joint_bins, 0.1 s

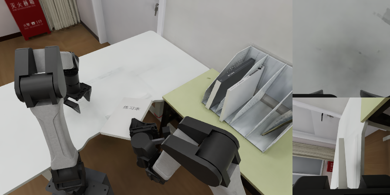R joints 66 125 43 68 48 85, 281 148 84, 94 29 -16, -7 -30 -95, 13. L joints 27 114 76 -48 -9 -58, 322 402 49, 0 18 -98, 100 -8 -1, 73. Camera -119 -4 716, 64 17 -75, 27 -96 2

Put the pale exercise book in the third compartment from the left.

125 114 121 114 127 124 0 128 128 128 128 128 128 255
